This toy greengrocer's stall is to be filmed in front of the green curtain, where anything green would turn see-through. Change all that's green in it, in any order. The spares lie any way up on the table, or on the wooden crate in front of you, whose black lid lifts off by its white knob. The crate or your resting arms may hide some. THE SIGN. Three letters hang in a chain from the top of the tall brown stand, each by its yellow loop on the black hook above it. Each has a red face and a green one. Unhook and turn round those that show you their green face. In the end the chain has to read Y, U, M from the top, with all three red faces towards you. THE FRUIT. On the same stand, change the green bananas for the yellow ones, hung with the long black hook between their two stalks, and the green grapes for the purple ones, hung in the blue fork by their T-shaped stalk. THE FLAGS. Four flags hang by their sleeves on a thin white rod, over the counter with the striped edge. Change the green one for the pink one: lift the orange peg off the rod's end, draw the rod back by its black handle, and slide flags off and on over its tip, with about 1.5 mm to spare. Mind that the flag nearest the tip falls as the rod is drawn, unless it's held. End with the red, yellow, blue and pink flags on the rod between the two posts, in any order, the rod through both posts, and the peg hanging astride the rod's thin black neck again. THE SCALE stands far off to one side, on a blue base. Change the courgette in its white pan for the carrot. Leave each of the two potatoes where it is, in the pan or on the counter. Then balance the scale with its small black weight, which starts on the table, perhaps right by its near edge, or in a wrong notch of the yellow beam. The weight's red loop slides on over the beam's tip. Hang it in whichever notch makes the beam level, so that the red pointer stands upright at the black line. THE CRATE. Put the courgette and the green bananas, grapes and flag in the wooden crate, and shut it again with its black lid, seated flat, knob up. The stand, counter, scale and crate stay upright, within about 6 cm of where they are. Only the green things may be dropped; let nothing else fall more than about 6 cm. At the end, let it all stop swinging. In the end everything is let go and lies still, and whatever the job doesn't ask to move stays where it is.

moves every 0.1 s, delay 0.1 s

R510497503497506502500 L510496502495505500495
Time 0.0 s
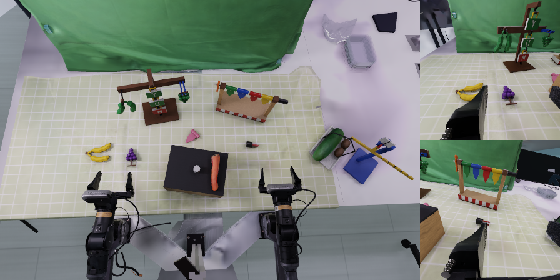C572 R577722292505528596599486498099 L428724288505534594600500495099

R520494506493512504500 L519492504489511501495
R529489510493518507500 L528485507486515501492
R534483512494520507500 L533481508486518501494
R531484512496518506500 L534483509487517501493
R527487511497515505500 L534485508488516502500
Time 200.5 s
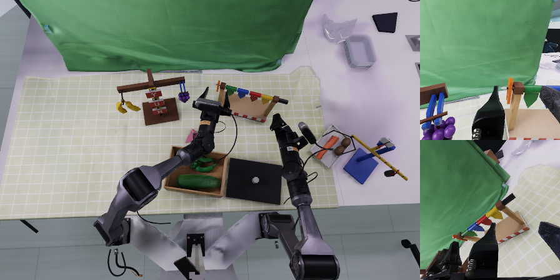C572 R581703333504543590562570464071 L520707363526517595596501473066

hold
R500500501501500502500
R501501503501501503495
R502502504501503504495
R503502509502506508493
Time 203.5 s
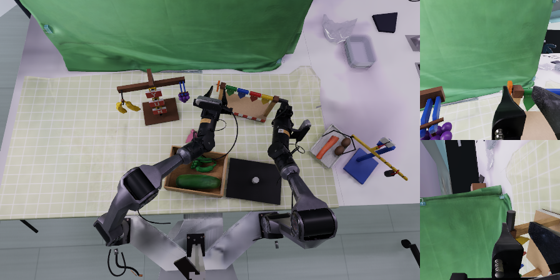C572 R588711351522536590486593466037 L520707365527517595596500473034

R507502518 L503509518499500501491
R507499516502500500500 L505507519
R505497510 L505503516
R504498505 L504501514
R503498502 L502501508
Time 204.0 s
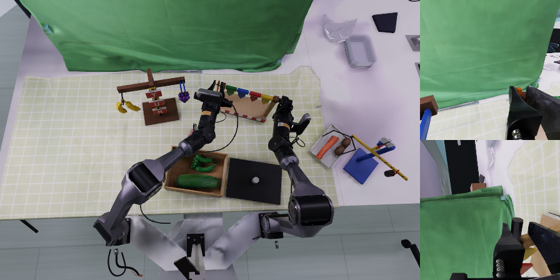C572 R590712357522536591487593467035 L521708373526517595596501473020

R502499501 L501503504
R502499501 L501505501
R502499501 L501505500
L501505500
L501504500
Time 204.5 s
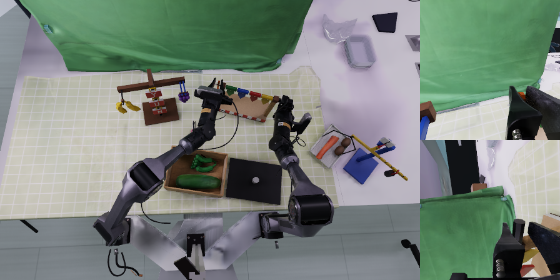C572 R591712358522535591487593467035 L521708374526518595596501473020

L501503500
hold
hold
hold
hold
R499501500500500500475 L500500500500500500480
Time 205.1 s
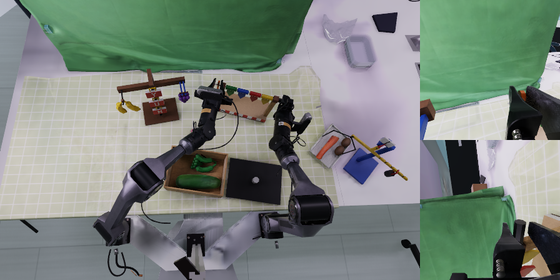C572 R591712358522535591486594467035 L521708374526518595596501473020

R499500499500500500475 L500500500500500500480
R499500499500500500488 L500500499500500500494
R499501499500500501494 L500500500500500500494
R500501499500500500494 L500500500500500500494
R499501499500500501494
R499501499500500501504
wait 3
L500494499
L500488499
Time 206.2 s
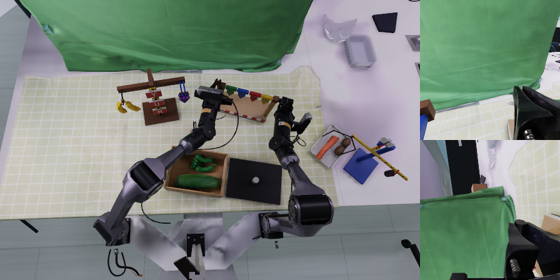C572 R591712358522535591486594468017 L521708374526518595596501473006

L500483499
L500479499
L499476499
L499475498
L499475498
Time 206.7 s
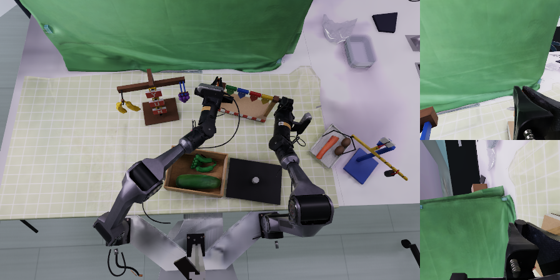C572 R591712358522535591486594468017 L521704375526520595596501473006

L499475498
L499476498
L499476498
L499479498
L499482498502501498494
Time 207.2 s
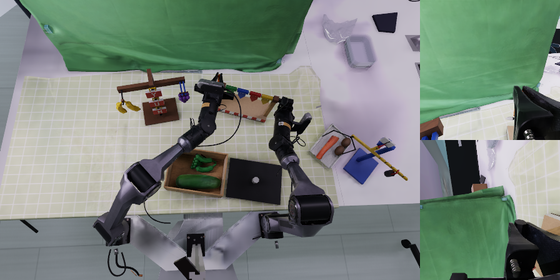C572 R591712358522535591486594468017 L521697375526519595596501474006

L497481486502501498494
L495479473502501498494
R505500498 L493479469502502498494
R510500497 L492482471501502498494
R514500496 L485485484499507496494
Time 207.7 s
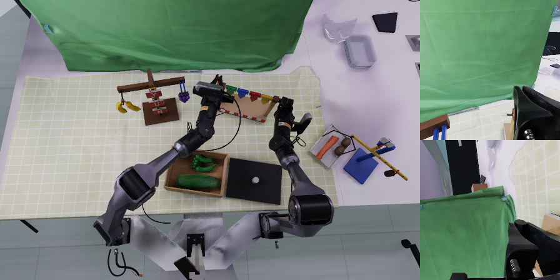C572 R591712357522535591486594468017 L520692368528518594596500471006

R516500495 L478487495498511494494
R516500495 L474497498493515493494
R516501495 L470506497488516494494
R511500497 L469517492484513497494
R507500498 L468523488482511499494
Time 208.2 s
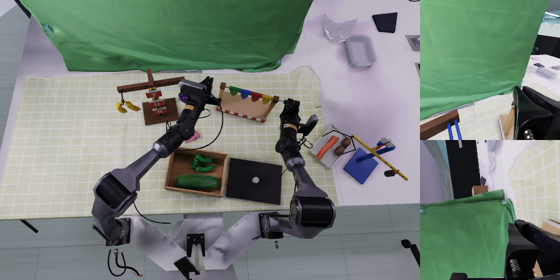C572 R597712356522534591486594468017 L510690365544524586590488457006

R504500499 L476519489487507501494
R503500499 L476521488486505501494
R503500500 L473523487486503502494
R503501500 L473523487486502502494
R503500500 L470524486485500502494
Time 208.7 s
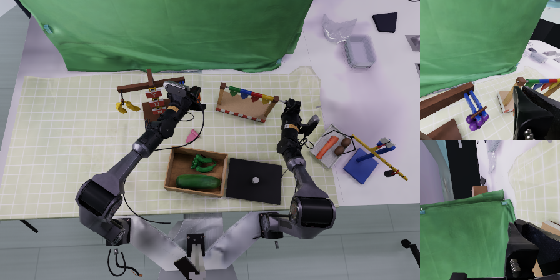C572 R597712356522534591486594468017 L500699360552542575585479452006

R502500500 L468525485485499503494
L469524485485498503494
L468525484485497504494
L467526483485496504494
L469525483485496504494
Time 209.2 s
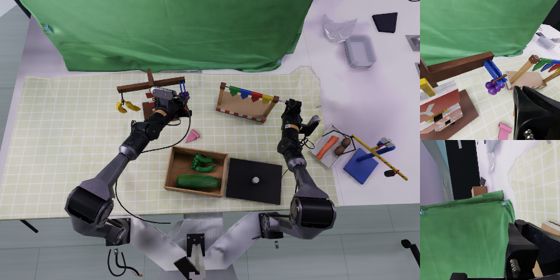C572 R598712356522535591486594468017 L488709354549559565587473459006

L471527482485496505494
L472530481484496506494
L475528483485496506494
L477530482484496506494
L478532480483496507494
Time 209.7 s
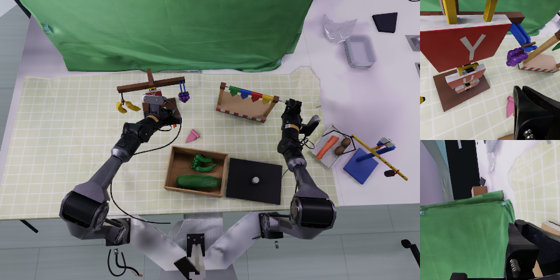C572 R598712356522535591486593468017 L478719347542575552591470470006

L482528483486497506494
L483531481484498506494
L483536480483498507494
L486531483485498506494
L484532480484497507494
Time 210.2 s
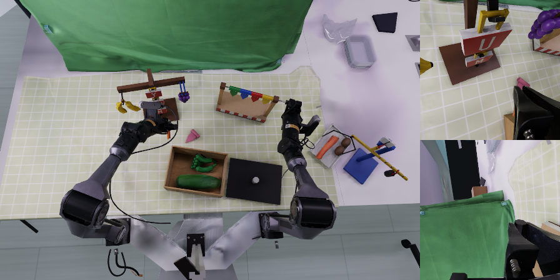C572 R598712356522535591486594468017 L472729339535587536593471479006

L481533477482497509494
L484526482486497507494
L481527479485497509494
L478528476483496510494
L474530471480495512494
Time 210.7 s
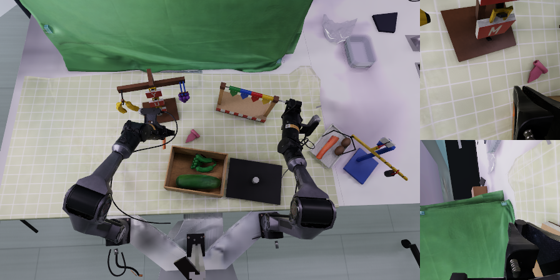C572 R598712356522535591486594468017 L467738332526595518596476487006

L471530469479494513494
L469526469480494514494
L470522470481494513494
L477516477486495510494
L480514480488496509494
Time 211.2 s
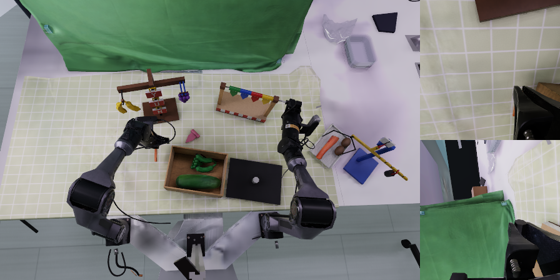C572 R598712356522535591486594468017 L458746321511599494599489498006

L481514482490496509494
L483513484491497508494
L487514488493498506494
L491514492495498504494
L493515494497499503494
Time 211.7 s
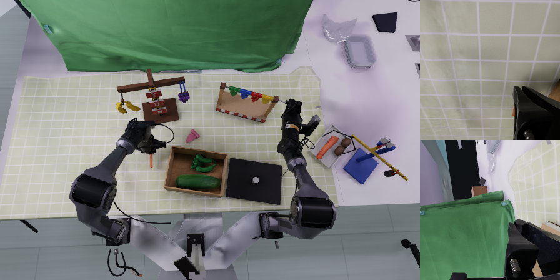C572 R598712356522535591486594468017 L454750316503599484600497502006

L494514495498499502494
L495512497
L496512499
L496512499
L496511499
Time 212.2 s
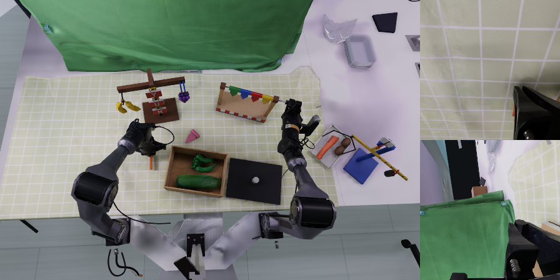C572 R598712356522535591486594468017 L453753315502598481600498503006

L496509499
L497506499
L497505499
L496505498
L496505498
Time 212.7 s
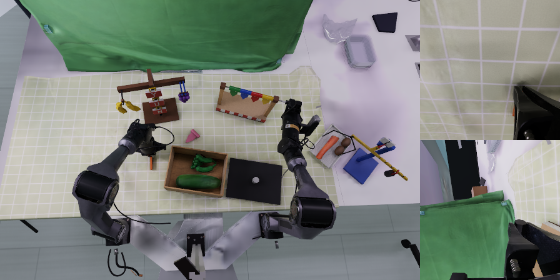C572 R598712356522535591486594468017 L453755315502598481600498503006

L497504499
L498502500
hold
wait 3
L500499500501500500516
L500498500501500500516
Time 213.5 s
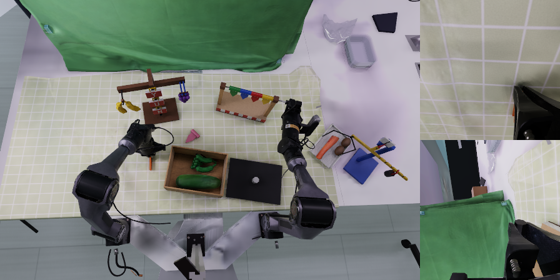C572 R598712356522535591486594468017 L452756315501598481600499503010

L501483500501500499511
L501467501
L512458508506503496500
L523457515511506493500
L533462521515508490500
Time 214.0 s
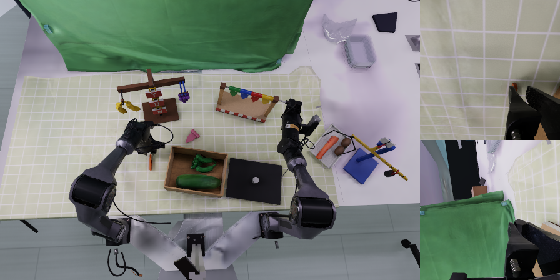C572 R598712356522535591486594468017 L453748317503599485600498503021

L540464523517510488500
L545463524519510486500
L546460525521510485500
L546455524522510484500
L546452522522510484500
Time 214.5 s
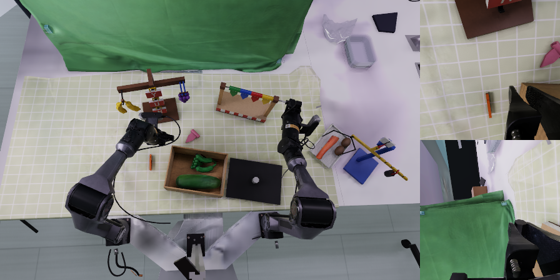C572 R598712356522535591486594468017 L467736326518598510598484488021

L546448520522510485500
L546445518522509485500
L544441514522509485500
L543438512522509484500
L541435509522509484500
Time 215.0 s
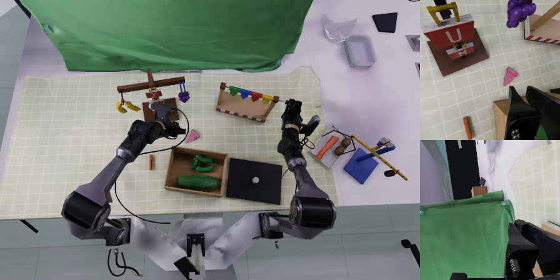C572 R598712356522535591486594468017 L481721334534589531592474472021

L540432506523508484500
L538430502523508484500
L536428500522508483500
L537431500522507483500
L539436501521507483500
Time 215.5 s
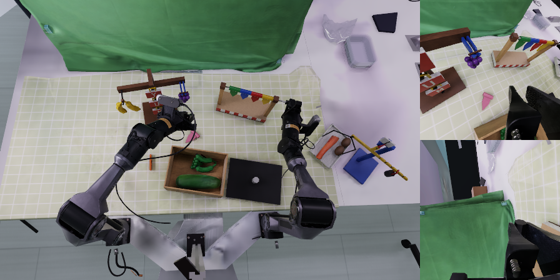C572 R598712356522535591486594468017 L495700337553569549583468455021

L542450506520506485500
L544462510518505487500
L542473513515504489500
L541484516513502490507
L541489518513501491507
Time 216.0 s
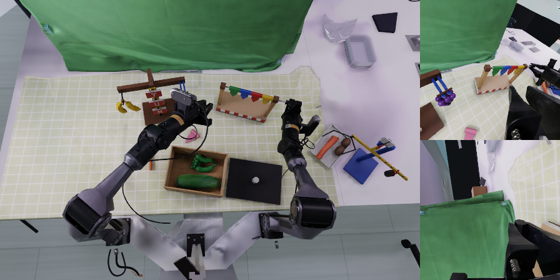C572 R598712356522535591486594468017 L512688343566546559574469441024

L542492520514500491500
L531491514511500493500
L528496514511498494500
L528500517511495494500
L532505520513494494500
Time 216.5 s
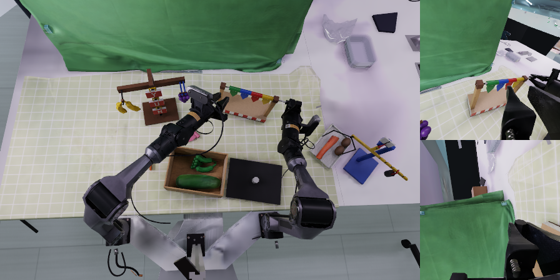C572 R598712356522535591486594468017 L524691350568534565574472438028

L525502515510495495500
L520507513510493497508
L518511514510490498508
L519518517511487499500
L514512512508491499500
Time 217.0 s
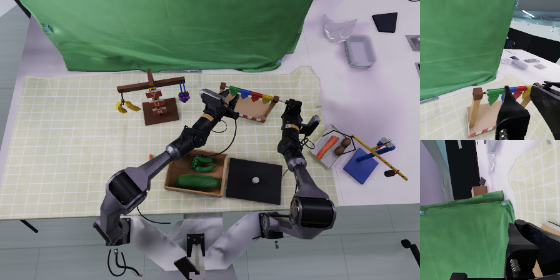C572 R598712356522535591486594468017 L533700357561524575579479443035

L509515509507490501500
L507517508508488502500
L507520508508487503500
L505513505506491502500
L502510503505492502500
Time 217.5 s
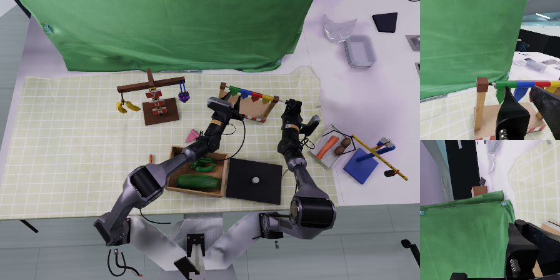C572 R598712356522535591486594468017 L537713361547521586588488454035

L501506502505492502500
L501506500505492502500
L501507499504493502500
L501504499503494501500
L502501500503495501500
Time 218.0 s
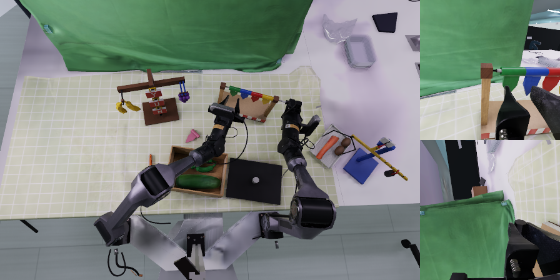C572 R598712356522535591486594468017 L536720362537519591593495463035

L502498499502496500500
L502497498503496500500
L501498498503495500500
L500499497503494501500
L500498497503495501500
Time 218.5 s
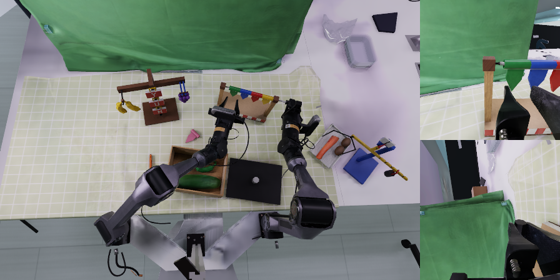C572 R598712356522535591486594468017 L535724362530518594595500470035

L501495497502497500500
L502492498
L503491498
L503491498
L503491498
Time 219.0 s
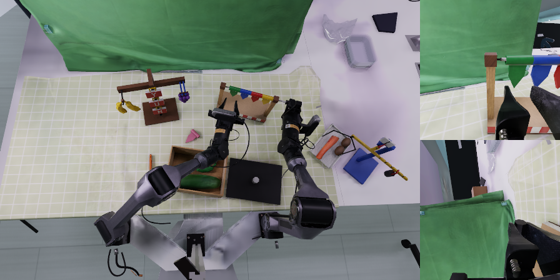C572 R598712356522535591486594468017 L535724362527518595596501472035

L503492498
L502495499
L501497499
L500498500
hold
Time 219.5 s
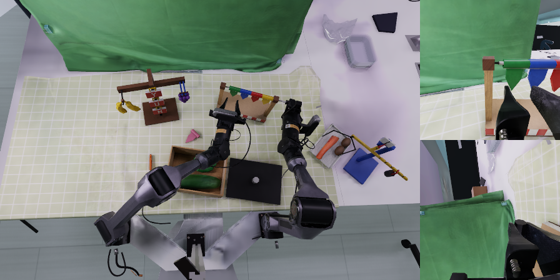C572 R598712356522535591486594468017 L535723361527517595596500472035

hold
L500500506
L500502513500499501500
L501504517
L501508518
L501509519
L502507518
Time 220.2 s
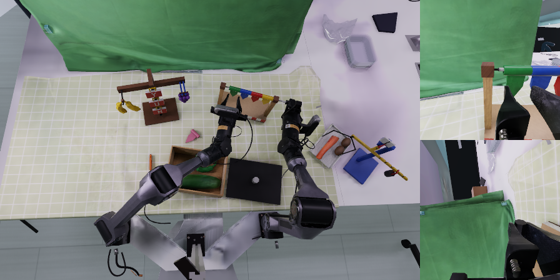C572 R598712356522535591486594468017 L537721365526515595596501473035

L503503516
L503500515499501500500
L502501510
L501504506
L500507504
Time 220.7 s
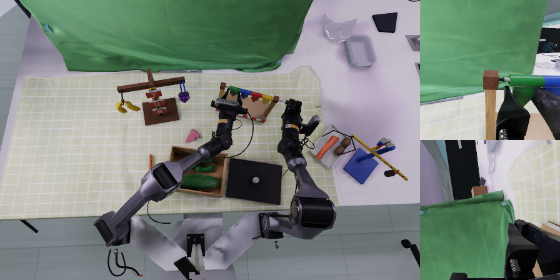C572 R598712356522535591486594468017 L537720371526514596597500474035

L500507503
L500507503
L500505502
L500503501
hold
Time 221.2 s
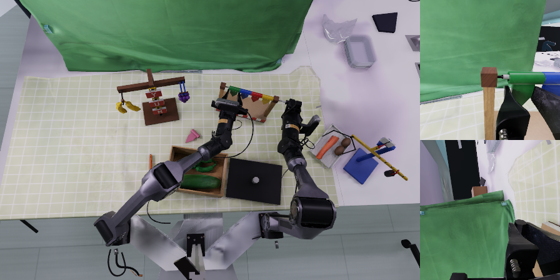C572 R598712356522535591486594468017 L538721371527516595596500472035

hold
hold
hold
L500500500500500501485
L500500500500500501485
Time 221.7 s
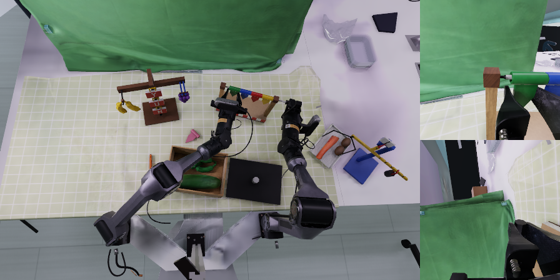C572 R598712356522535591486594468017 L537722371527516595596500473032

L500500500500500500492
L500500500500500500492
L500500500500500500492
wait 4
L500498500
L500497500
R505500498 L497497501
R510500497 L494497502
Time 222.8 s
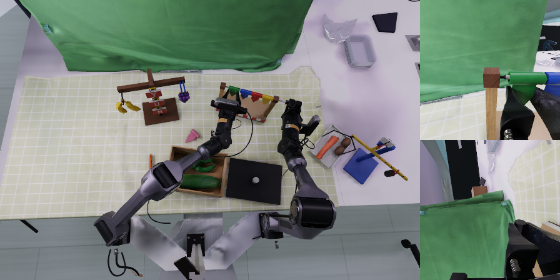C572 R598712356522535591486594468017 L537722371527516595596501473029

R514500495 L492498502
R516500494 L492499502
R517501493 L494499501
R517501493 L496498500
R517501492 L497497500
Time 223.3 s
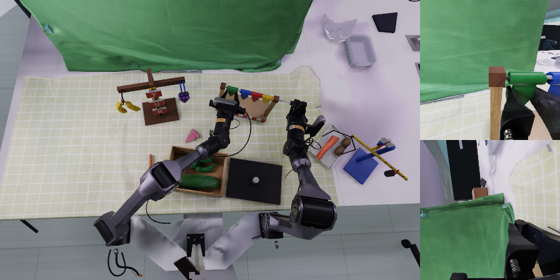C572 R603712355522534591487594468017 L535722372527516595596501473029

R516502492 L498497500
R516502492 L498498500
R516502492 L498498500
R511501493 L498498500
R509501494 L499498500
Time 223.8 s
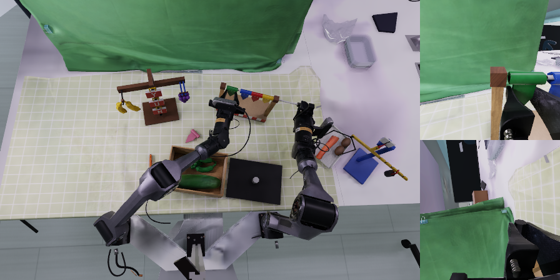C572 R610712353522534591487594468017 L535722372527516595596501472029

R509501495
R509501494
R510501495
R510501495
R509500495
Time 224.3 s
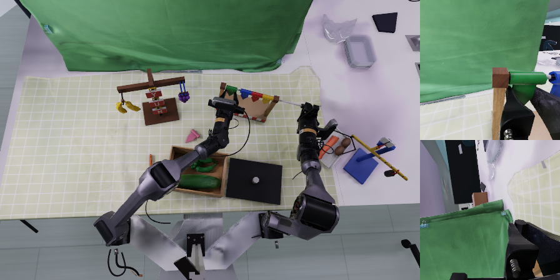C572 R614712352522535591486593468017 L535722372527516595596501473029

R506500496
R503500498
hold
hold
hold
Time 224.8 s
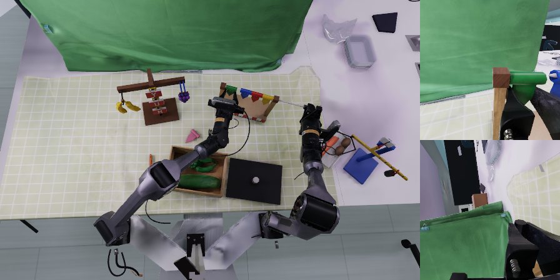C572 R616712351522535591485593468017 L534722372527516595596501473029

L500495491
L499492482501501499490
L498490476
L498490473
L496489467501501497490
L494488462500503496490
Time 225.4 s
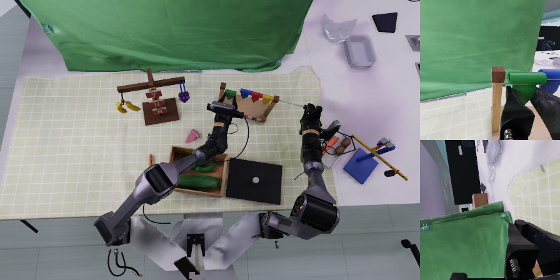C572 R616712351522535591485594468017 L533719365528516595596501472029

L498482466497508494490
L503477473494514492490
L506478476490517492490
L506483475488519493490
L505491472485519495490
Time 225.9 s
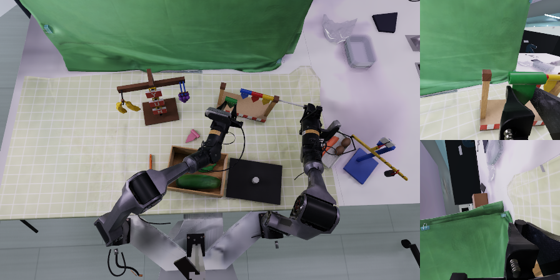C572 R616712351522535591485594468017 L533711353543519588590489458029

L503497469484518497490
L506503465483518498490
L508506463482518499490
L512510460482518500490
L514513458482517501490
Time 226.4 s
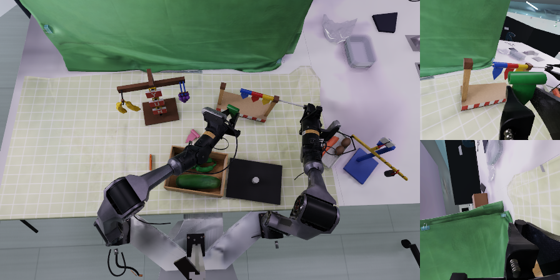C572 R616712351522535591485594468017 L535709341564534569577473442029

L510511469487512501490
L506515468486510504490
L504518463484510506490
L503515470488508505490
L499516468486507506490
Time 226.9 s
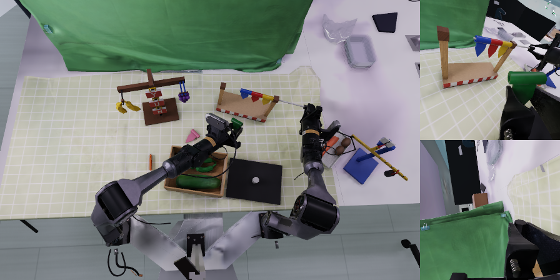C572 R616712351522535591485594468017 L538713329573548549568462437029

L494519465484506508490
L487523462481504511490
L482525462481502514490
L486519474487501511490
L481518478489499512490
